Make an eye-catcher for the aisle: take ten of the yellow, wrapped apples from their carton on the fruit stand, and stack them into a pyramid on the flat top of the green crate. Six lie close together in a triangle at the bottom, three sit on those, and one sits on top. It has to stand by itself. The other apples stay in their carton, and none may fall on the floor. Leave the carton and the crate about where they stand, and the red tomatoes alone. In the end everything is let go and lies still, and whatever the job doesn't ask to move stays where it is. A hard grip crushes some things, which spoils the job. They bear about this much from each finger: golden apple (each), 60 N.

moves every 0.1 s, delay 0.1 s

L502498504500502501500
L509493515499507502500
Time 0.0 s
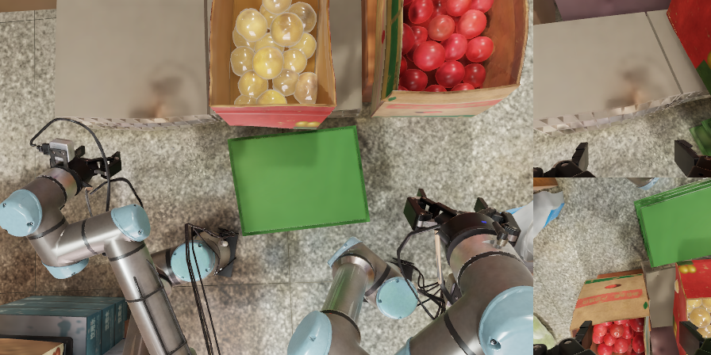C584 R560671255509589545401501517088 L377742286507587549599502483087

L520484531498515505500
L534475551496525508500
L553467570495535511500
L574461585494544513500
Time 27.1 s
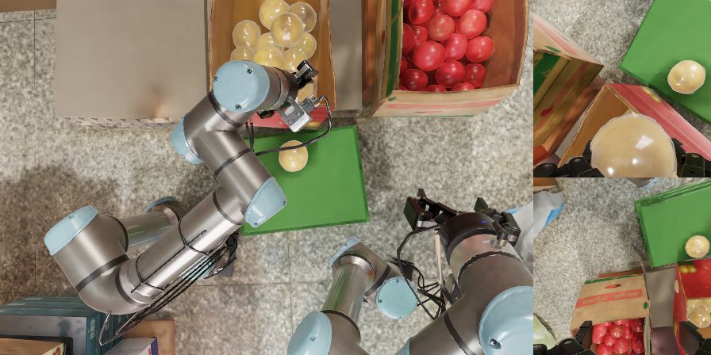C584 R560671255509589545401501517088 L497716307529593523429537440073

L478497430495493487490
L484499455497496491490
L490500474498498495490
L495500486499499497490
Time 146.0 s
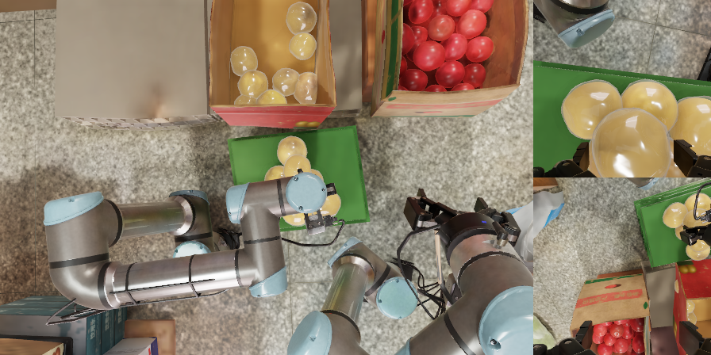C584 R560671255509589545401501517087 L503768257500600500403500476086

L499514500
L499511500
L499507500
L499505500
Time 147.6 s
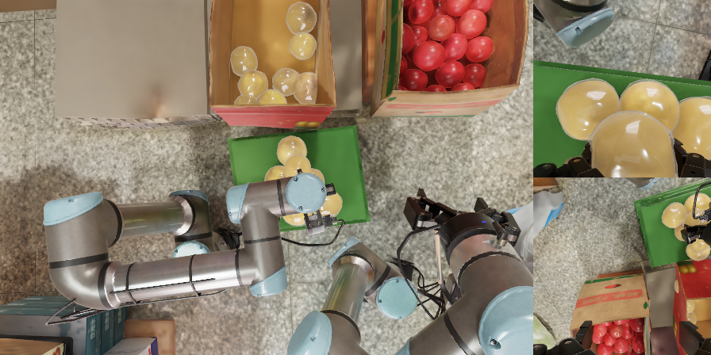C584 R560671255509589545401501517087 L503767257500600500403500476074

L500493500
L500496500
hold
hold
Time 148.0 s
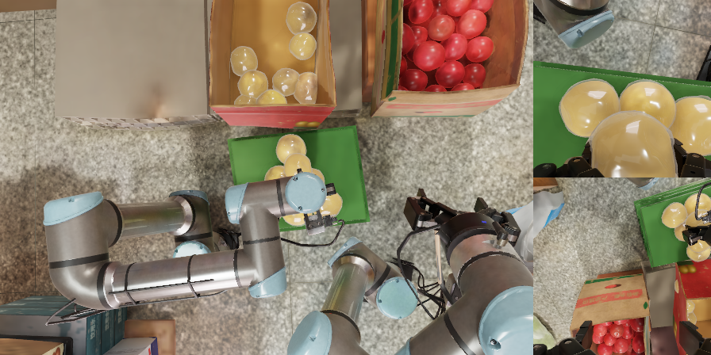C584 R560671255509589545401501517087 L503765257500600500403500476074

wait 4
L494501499
L488501498
L483501497
L478500497
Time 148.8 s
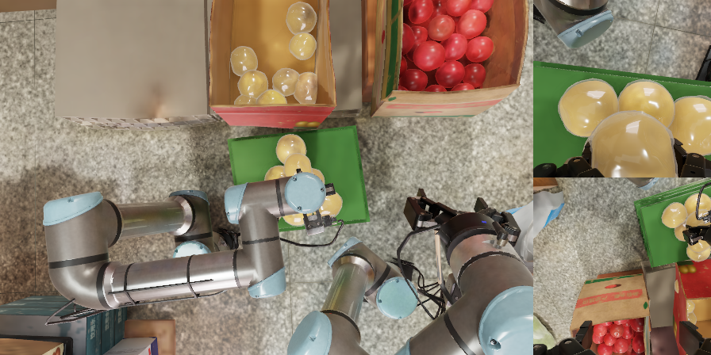C584 R560671255509589545401501517087 L501766257500600500403500476074

L478500497
L477500496
L477500496
L476500496
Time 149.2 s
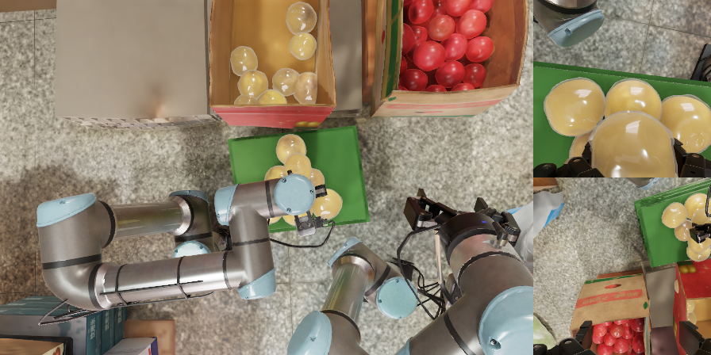C584 R560671255509589545401501517087 L496766256500600500403500476074

L475500496
L477499496
L482505497
L488510498
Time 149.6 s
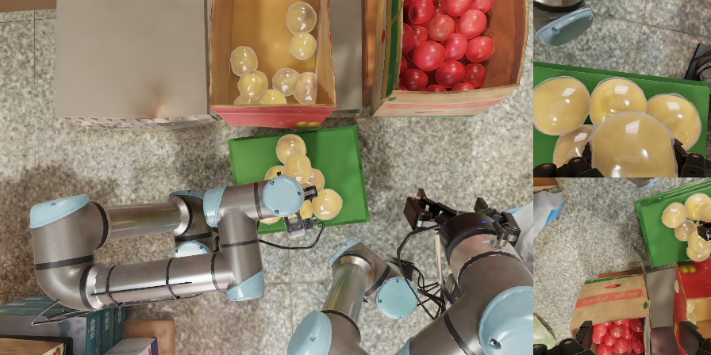C584 R560671255509589545401501517087 L491766256500600500403500476074

L493513499
L497515499
L498512500
L499508500
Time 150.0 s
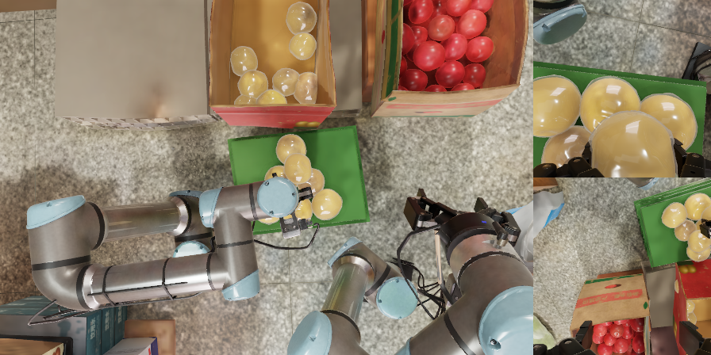C584 R560671255509589545401501517087 L489769255500600500403500476074

L499505500500500500514
L499505499499500500511
L498504499499500501511
L498504499499500501511
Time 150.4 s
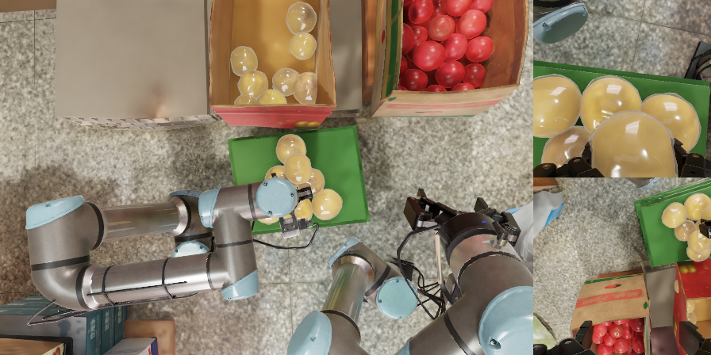C584 R560671255509589545401501517087 L489769256501600500403501476074

L499499499500500501510
L500493499
L500487499
L500481500
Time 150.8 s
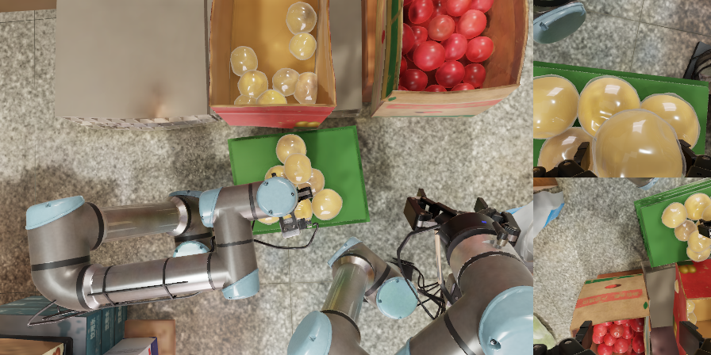C584 R560671255509589545401501517087 L489769255500600500403500476085

L500478500
L500481500
L500480500
L500479500
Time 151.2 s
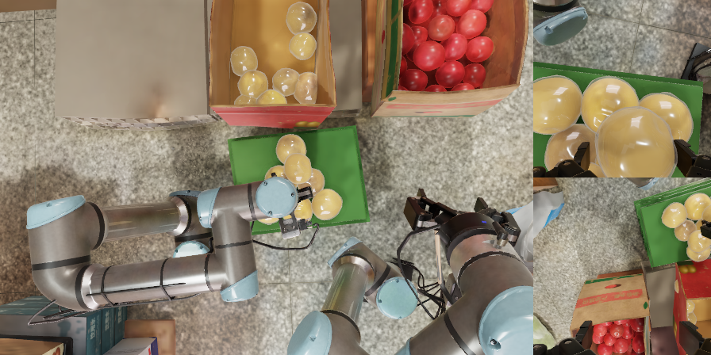C584 R560671255509589545401501517087 L489765255500600500403500476085

L500477500
L500476500
L500481500
L500487500
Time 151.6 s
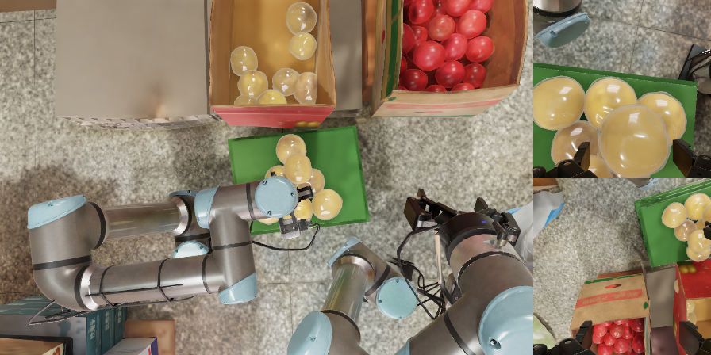C584 R560671255509589545401501517087 L489759255500600500403500476085

L499492500
L499496500
L499498500
L500499500
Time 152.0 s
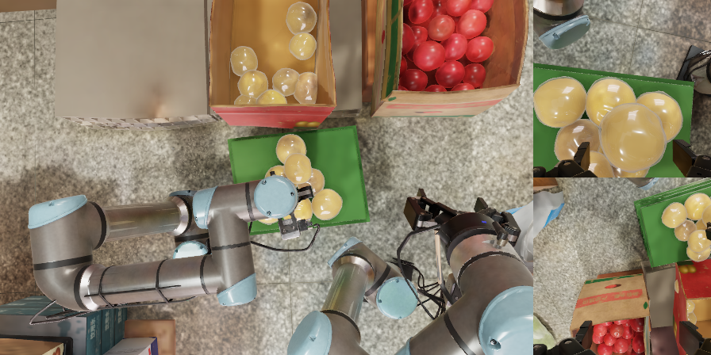C584 R560671255509589545401501517087 L489757255500600500403500476085

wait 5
L501501502500504500500
L503501504500508500500
L505500508500513500500
L506499511500519500500
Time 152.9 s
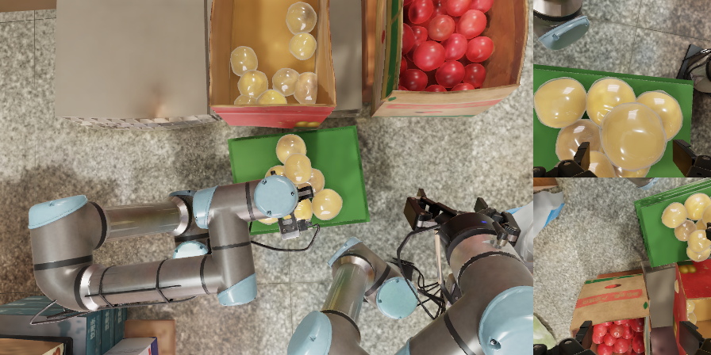C584 R560671255509589545401501517087 L489757256500600500402500479085

L508498515500524500500
L510498518499528500500
L511498520499532500500
L512498523499535500500
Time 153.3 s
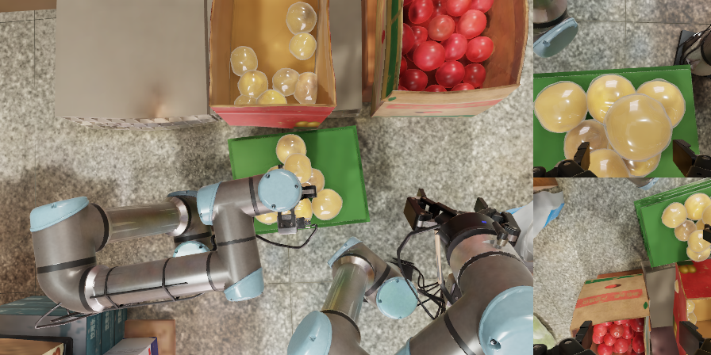C584 R560671255509589545401501517087 L491757260500600500400500500085

L512498524500537500500
L512498526500538499500
L511499526500538499500
L511499527500538499500
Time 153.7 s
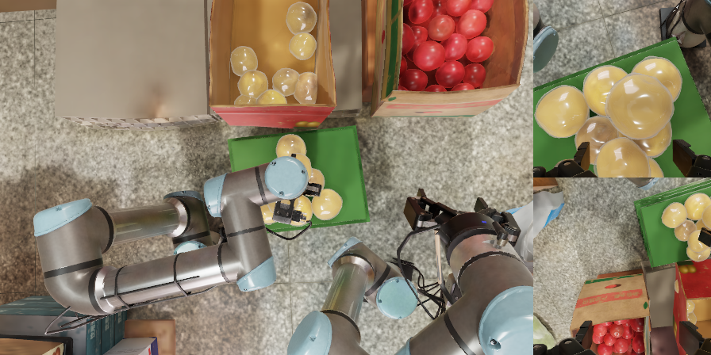C584 R560671255509589545401501517087 L494757265500600500405500530085

L510500527500536500500
L509500525500534500500
L508500523500531500500
L506500520500527500500
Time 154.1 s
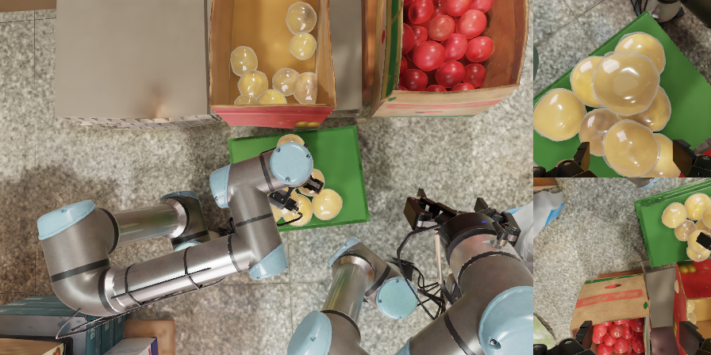C584 R560671255509589545401501517087 L497757272500600500418500557085

L505500517500522500500
L504499513500516500500
L503499509500510500500
L502499505500505500500
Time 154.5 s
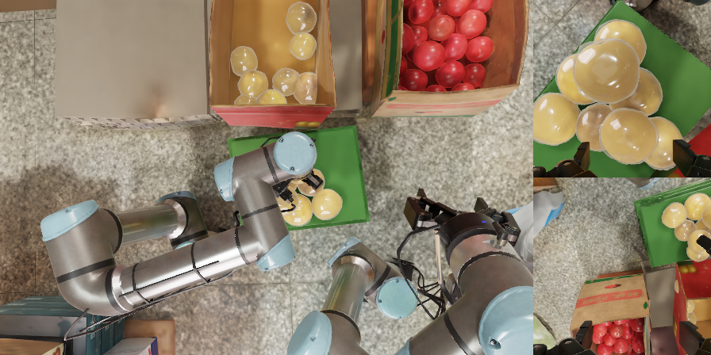C584 R560671255509589545401501517087 L498758275500600500429500570085

L501499503
hold
hold
hold
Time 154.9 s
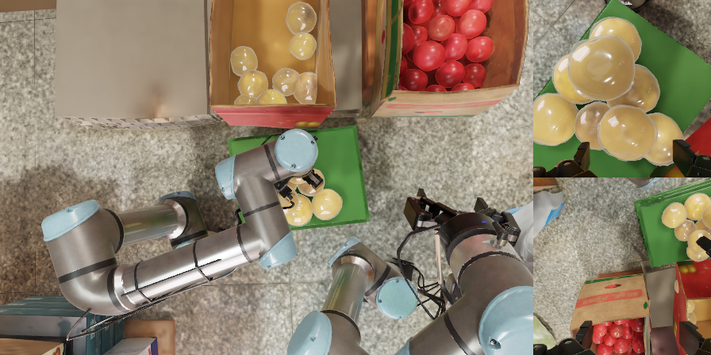C584 R560671255509589545401501517087 L498757276500600500430500571085

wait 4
L500506499
L500512499
L500518499
L500522499
L499523499500499500500
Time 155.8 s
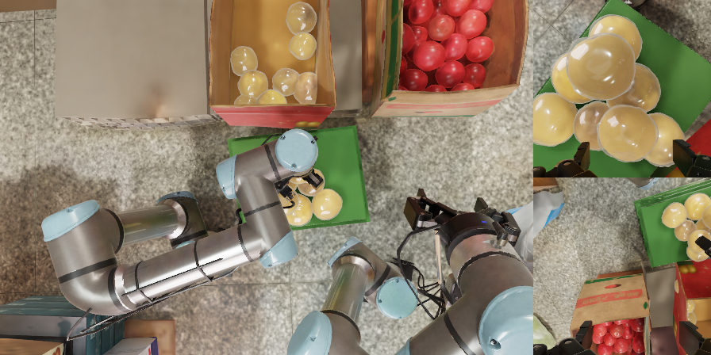C584 R560671255509589545401501517087 L498760276500600500430500571085

L499524499
L499524499
L500524499
L500524499500499500500
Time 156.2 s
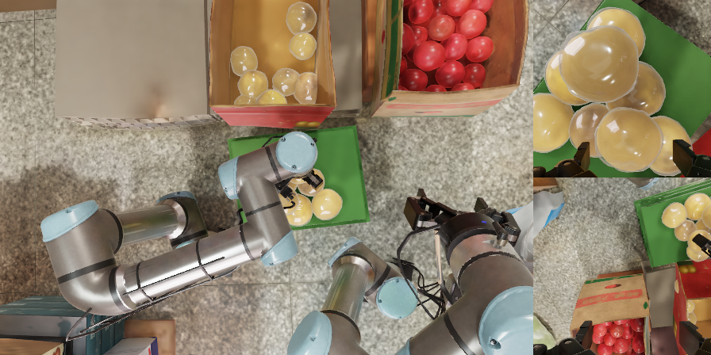C584 R560671255509589545401501517087 L498766276500600500429500571085

L500523499
L500519500
L500516500
L500515500
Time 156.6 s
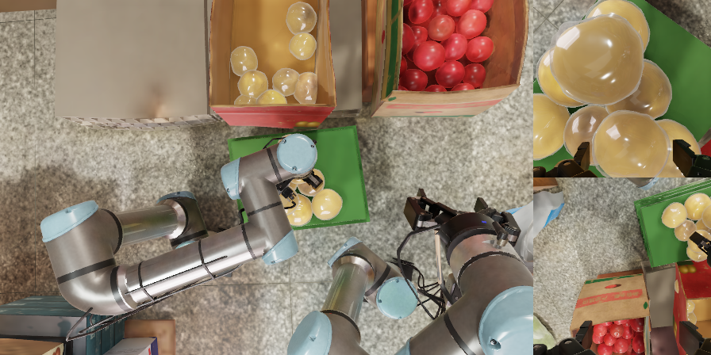C584 R560671255509589545401501517087 L498771276499600500429500570085

L500511500
L500508499
L499505499500499500460
L499503499500499500460
